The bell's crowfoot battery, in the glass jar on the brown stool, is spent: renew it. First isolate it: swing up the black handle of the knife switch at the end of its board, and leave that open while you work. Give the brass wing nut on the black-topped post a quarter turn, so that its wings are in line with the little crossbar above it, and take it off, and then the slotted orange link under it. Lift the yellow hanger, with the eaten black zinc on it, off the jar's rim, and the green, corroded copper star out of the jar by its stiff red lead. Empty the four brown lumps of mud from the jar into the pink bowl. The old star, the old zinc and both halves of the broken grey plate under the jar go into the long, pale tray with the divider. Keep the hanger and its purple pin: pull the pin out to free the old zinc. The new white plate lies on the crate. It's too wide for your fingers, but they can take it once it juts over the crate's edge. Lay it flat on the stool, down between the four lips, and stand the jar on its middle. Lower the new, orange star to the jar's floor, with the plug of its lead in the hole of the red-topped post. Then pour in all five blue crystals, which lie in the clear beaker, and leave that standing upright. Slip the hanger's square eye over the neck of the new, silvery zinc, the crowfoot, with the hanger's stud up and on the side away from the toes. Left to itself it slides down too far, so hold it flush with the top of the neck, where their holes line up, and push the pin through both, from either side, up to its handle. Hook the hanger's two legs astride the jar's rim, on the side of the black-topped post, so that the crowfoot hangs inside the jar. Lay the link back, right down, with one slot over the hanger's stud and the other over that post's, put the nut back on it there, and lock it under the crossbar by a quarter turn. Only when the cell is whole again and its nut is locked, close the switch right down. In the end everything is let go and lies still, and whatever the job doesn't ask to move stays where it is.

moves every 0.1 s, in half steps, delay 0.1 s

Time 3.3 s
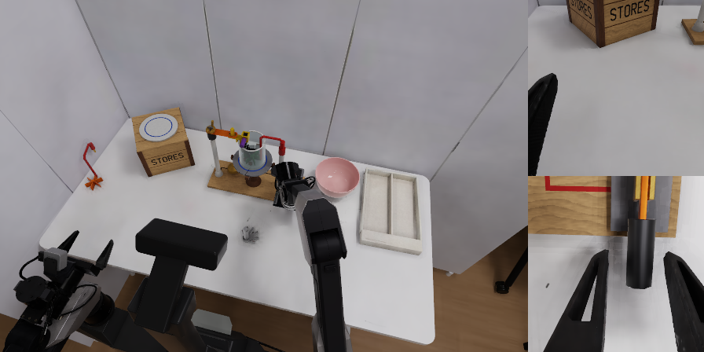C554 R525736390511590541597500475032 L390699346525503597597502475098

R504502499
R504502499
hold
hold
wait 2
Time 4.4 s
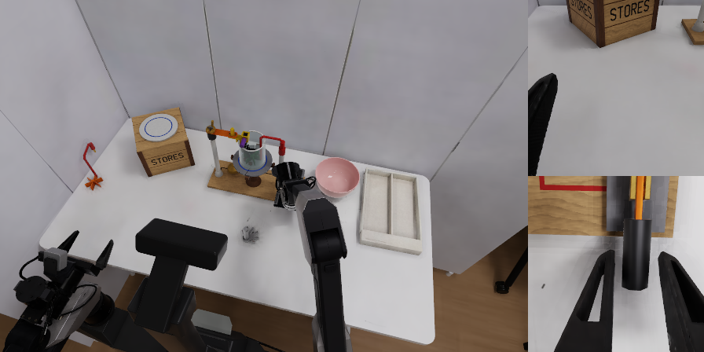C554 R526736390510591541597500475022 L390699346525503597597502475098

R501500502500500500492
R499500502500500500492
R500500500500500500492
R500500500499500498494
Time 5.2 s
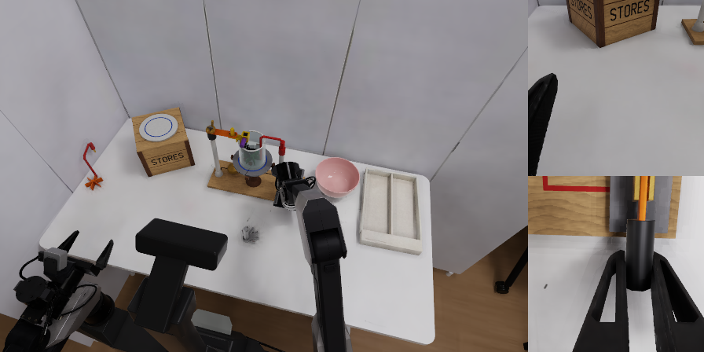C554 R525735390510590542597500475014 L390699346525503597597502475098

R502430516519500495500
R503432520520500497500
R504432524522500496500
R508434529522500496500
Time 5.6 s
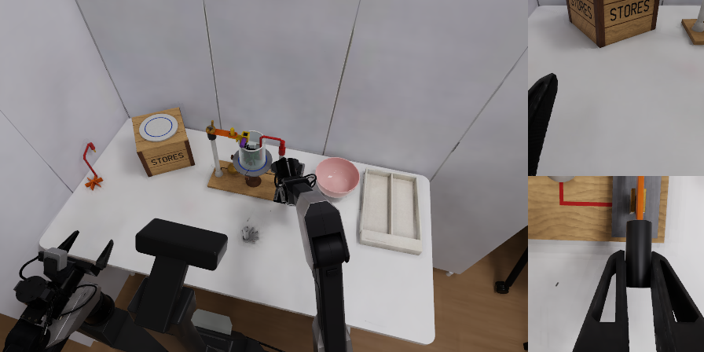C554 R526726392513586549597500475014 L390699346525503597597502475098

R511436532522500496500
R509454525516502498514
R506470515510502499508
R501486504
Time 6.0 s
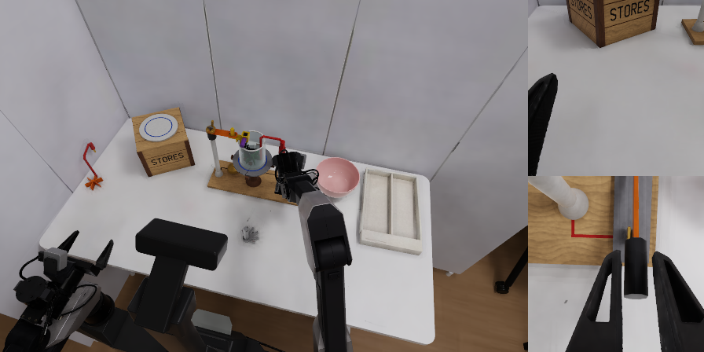C554 R527718396515581557597500475023 L390699346525503597597502475098

R500496500
R500496500
R500496500
R498506494514500496500
R495516487527500493500
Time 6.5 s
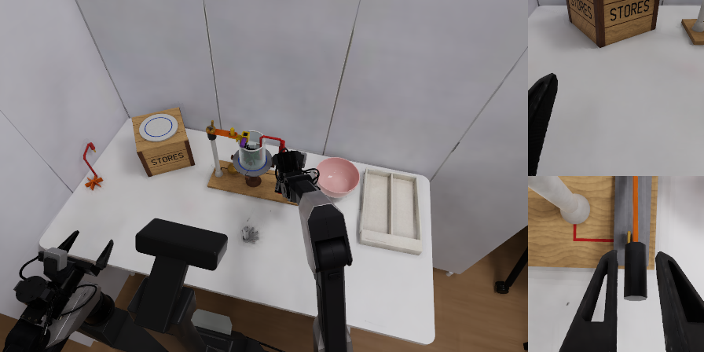C554 R527718397515579559597500474022 L390699346525503597597502475098

R491528473535498491500
R485526473539496490500
R487526473537496490500
R487528474533496491500
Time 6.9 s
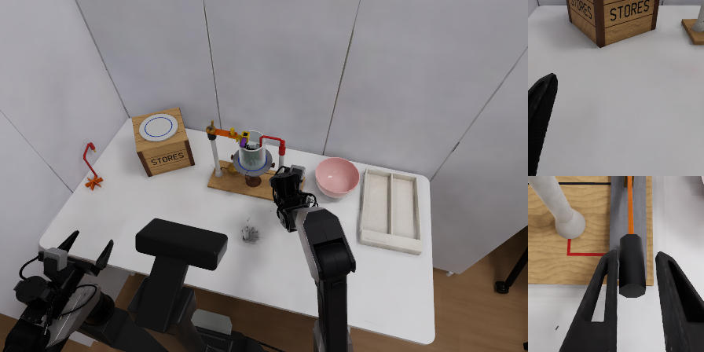C554 R527722394521556580597501474022 L390699346525503597597502475098

R491524482515498494495
R491522488499498498495
R493510496498498501492
R493504498500498500492
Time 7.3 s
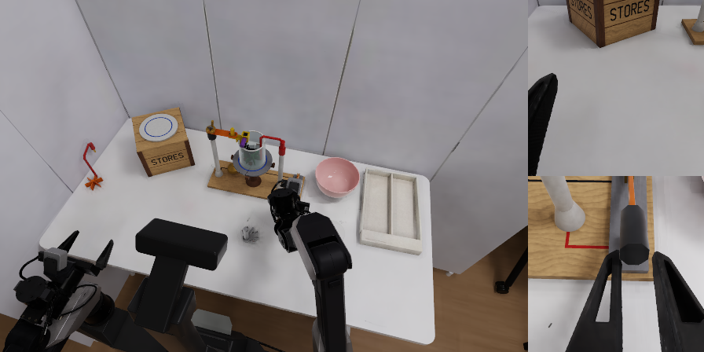C554 R526724392522550584597500474016 L390699346525503597597502475098

R494502500500498500493
R495504497498498501495
R497504497
hold
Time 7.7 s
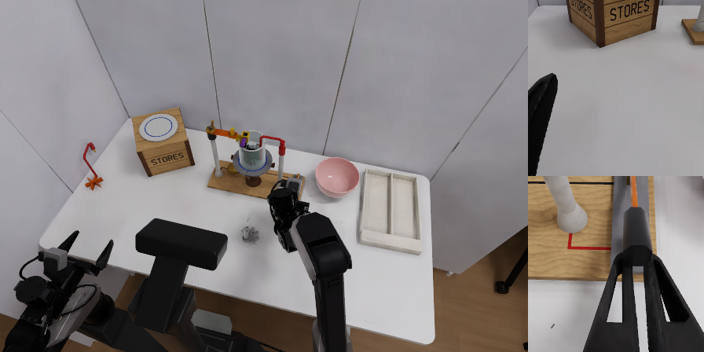C554 R526724392522550584597500475007 L390699346525503597597502475098

hold
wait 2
R504480514502500499500
R509460525
R512444538
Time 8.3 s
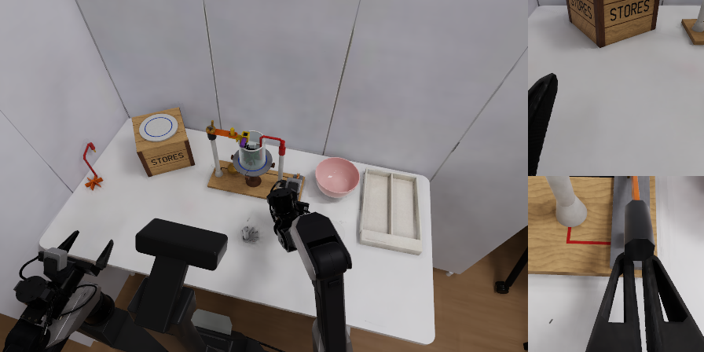C554 R525723393521552583597499476006 L390699346525503597597502475098

R517438543505504503500
R519442549507504502500
R520450551506502500500
R521460555
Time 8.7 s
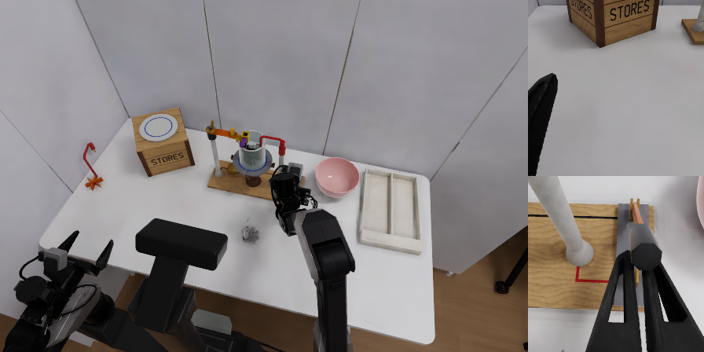C554 R527715399521551583597500476006 L390699346525503597597502475098

R521466557
R523474556
R522480554
R517490535
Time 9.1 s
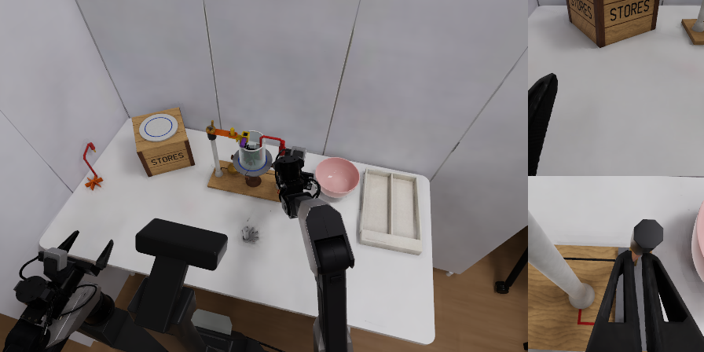C554 R529709409521550584597500476006 L390699346525503597597502475098

R512498515
R510502506
R509500504
R507498504
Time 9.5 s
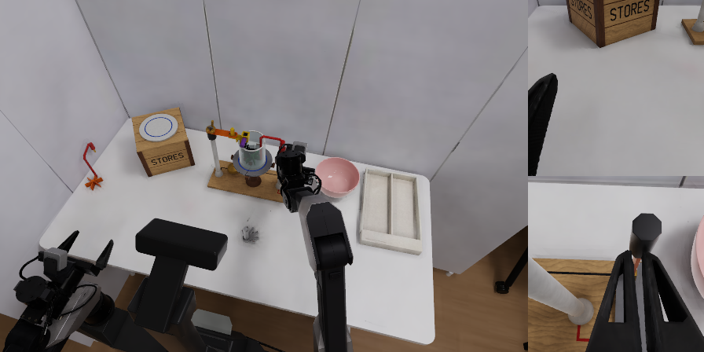C554 R530709412521550584597500476006 L390699346525503597597502475098

R507498504
R507498504
R505498503
R502498501
hold
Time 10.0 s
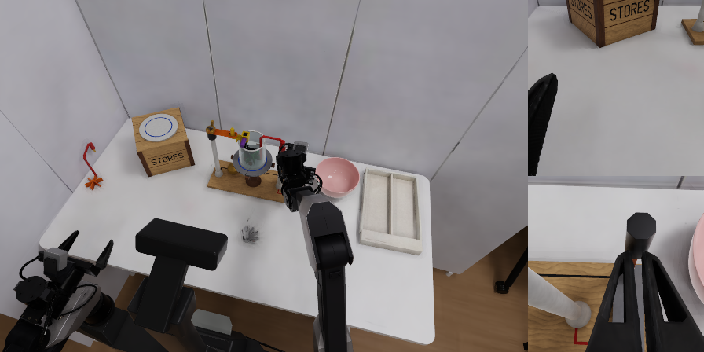C554 R531709412521550584597500475006 L390699346525503597597502475098

hold
R494486479 L501478504498500499460
R486474456 L503454510494500500460
R491456428500498500500 L507422525489502499460
R494442413502494501500 L512404538485502498460
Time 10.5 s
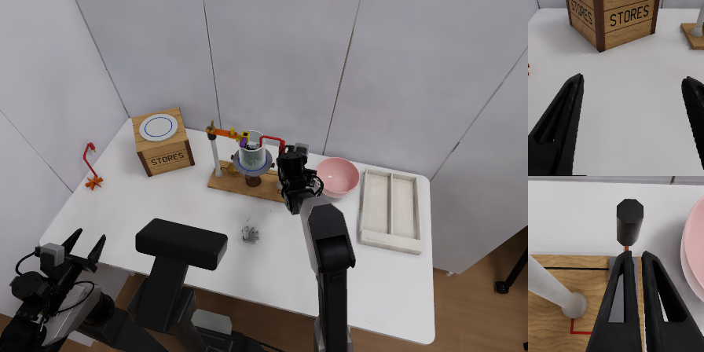C554 R531706406522551583597499475006 L389691348524506597597501476053

R515432399506494500500 L524404554483504498469
R530428393508492500500 L527410565484500500485
R537426389509492502500 L536422573484500500500
R543424389511494501500 L544428580485500500500
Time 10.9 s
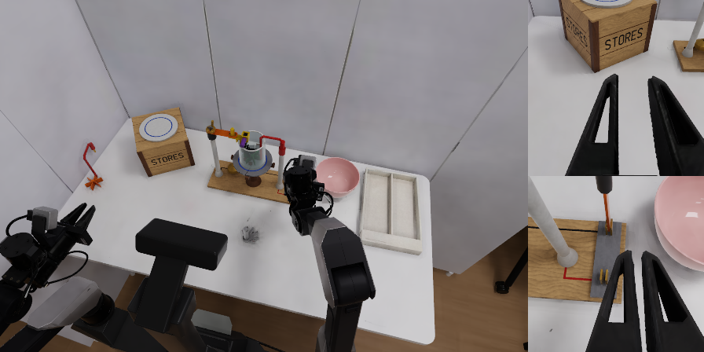C554 R534698389518550585598499479006 L393675357524514596597497477022

R541426390511494501500 L572442578486512502500
R543428387509494502500 L558452588486500504500
R542430386508494500500 L567464588486502504500
R542430386510494499500 L571472589488500503500
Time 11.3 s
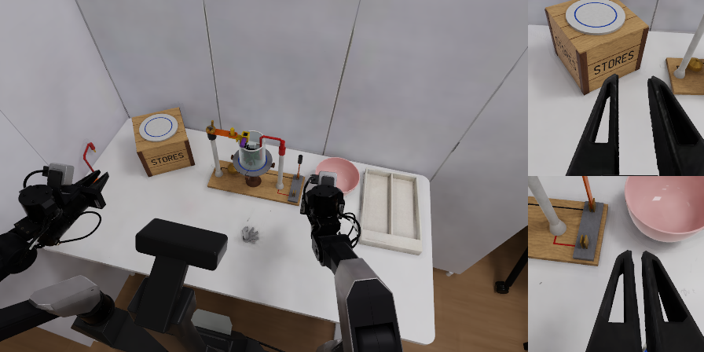C554 R542688370513548587599500485006 L404663373526522594597496475022

R543428387513494501500 L577484587488500503500
R545426387513496501500 L583492586488502503500
R539440405510500499500 L588504582489502505500
R535452427510502499500 L589512580491500504500
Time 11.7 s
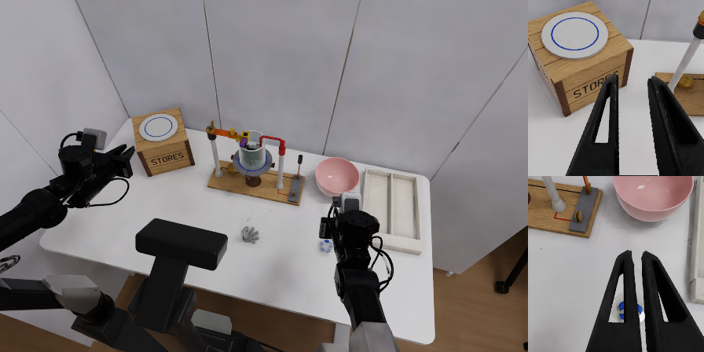C554 R550676348507544589600500492006 L420659392525530592597496475022

R518472460506502498500 L592522573491502504500
R512488482502506499500 L593528571491502504500
R500496494 L593536564493500506500
R499502496 L594542560493500506500
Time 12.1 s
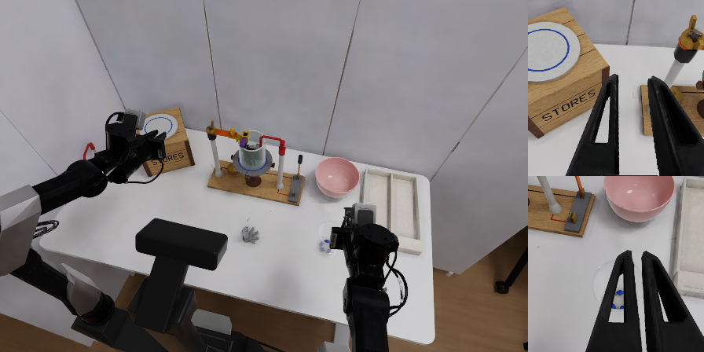C554 R552672343508542590600500491006 L435663404524535591597497476022

L597552553493502504500
L596554551493502506500
L578550537495500505500
L560542525497500503500
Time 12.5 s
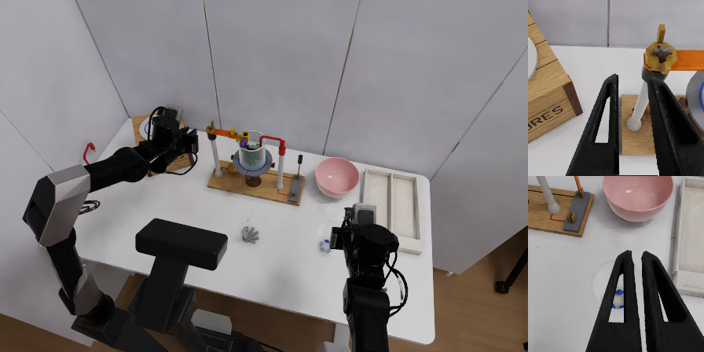C554 R552672343508542590600500491006 L452672415523539589597500475022

L530520511
L511502503
L502494499
L502496499
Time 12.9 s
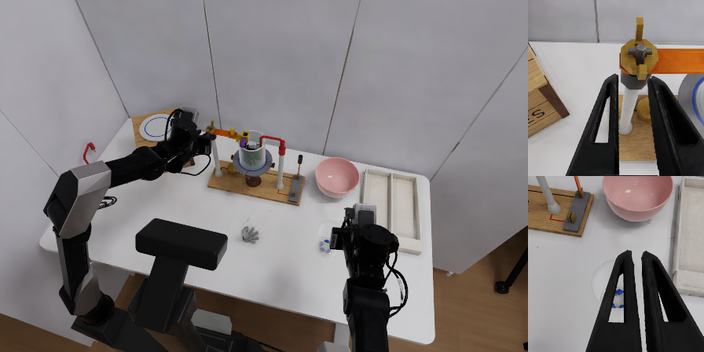C554 R552672343509542590600500490006 L458676417522541588597501475022

L502496499
L500496500
hold
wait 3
L497506511500500500478
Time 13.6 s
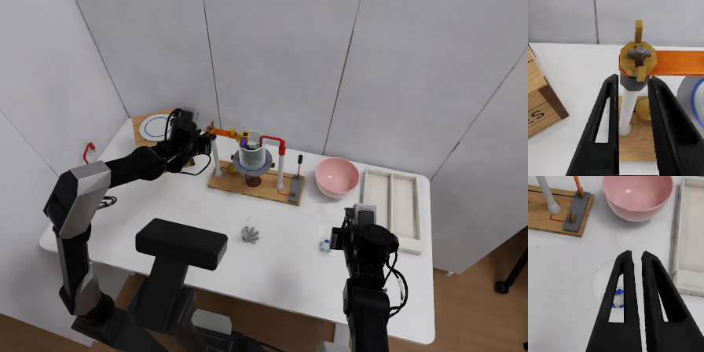C554 R552672343509542590600500490006 L458676417522541588597500475022

L495514522500500500478
L494522526498498501491
L495528528
L508524516
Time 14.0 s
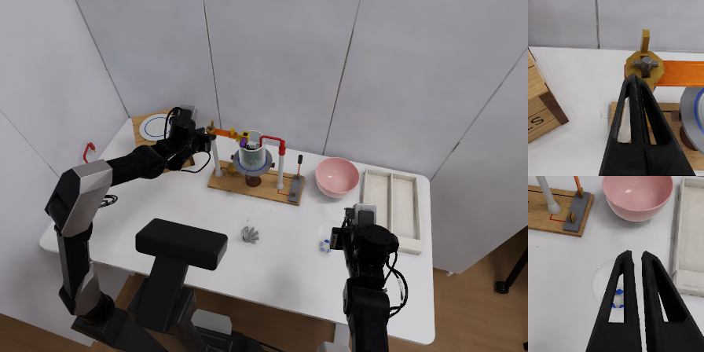C554 R552672343509542590600500490006 L457678421522541589597499476000

L516514506501502502500
L522506498
L526504495
L529504499
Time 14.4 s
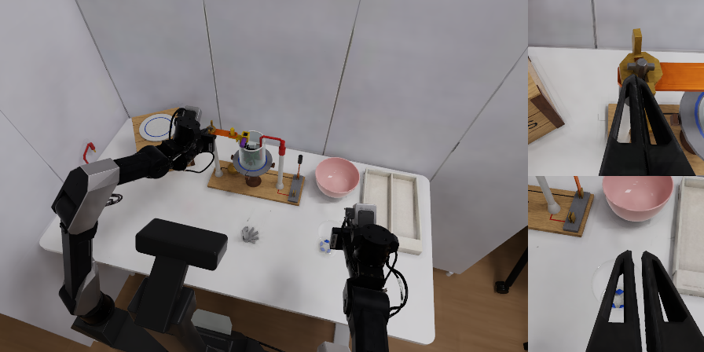C554 R552672343509542590600500490006 L460679421522540589597500476000

L528506503
L525506510
L522506513
L513506509
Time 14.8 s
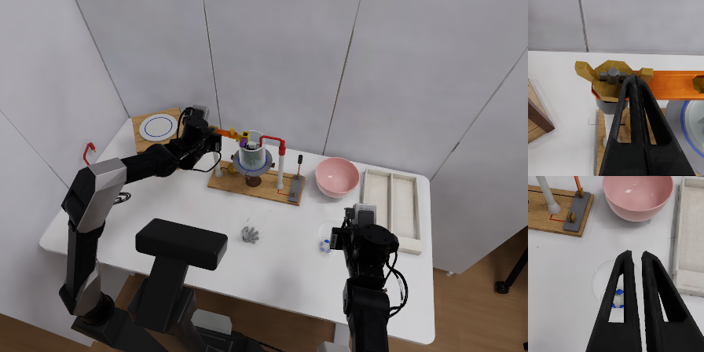C554 R552672343509542590600500490006 L465679423523540589597500475000

L505506505
L497496488
L490484476
L476480486498500501540
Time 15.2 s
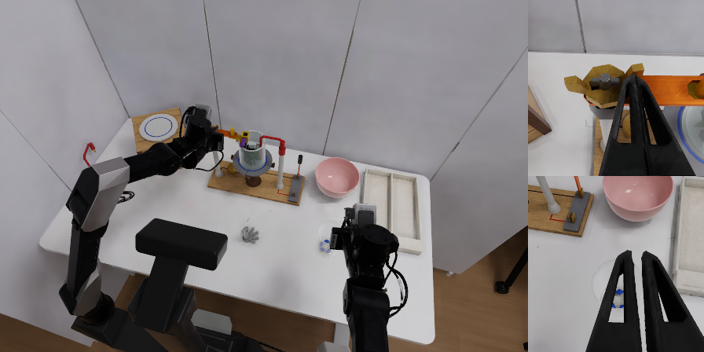C554 R552672343509542590600500490006 L465678421522541589597500475000

L459478502500498500540
L469492508498498501540
L485502506499500502531
L498504501499502502518
